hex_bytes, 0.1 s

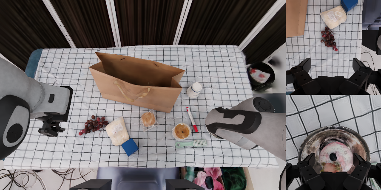R 396 806 155, 0 100 -1, -33 -1 -94, 77. L -268 520 133, 0 100 2, -2 2 -100, 85. Camera 842, 0 93 38, 100 0 0

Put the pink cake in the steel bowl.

7F8800801800800800174800800800800800800004
